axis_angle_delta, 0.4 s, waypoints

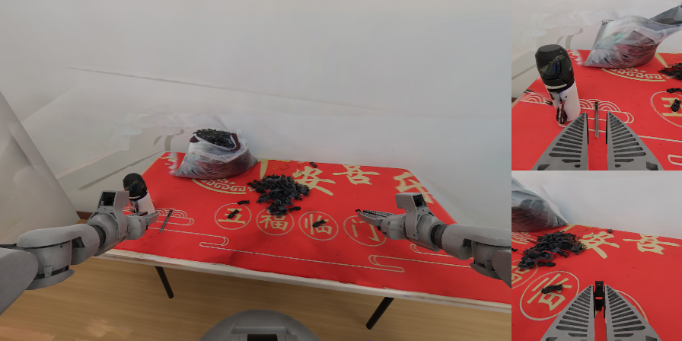R 407 -357 84, 81 24 -53, 28 -96 -1, 17. L 370 368 109, 82 0 -57, -1 -100 0, 32. Base. Camera -117 24 605, 84 0 -55, 0 -100 1

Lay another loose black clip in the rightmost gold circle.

right position: -0.3 -2.6 -4.2; rotation: -0.52 0.66 0.54 0.6; gripper: 0.0
left position: 0.0 0.0 0.0; rotation: 0.74 -0.48 0.47 0.1; gripper: 3.3
base: 0.0 0.0 0.0
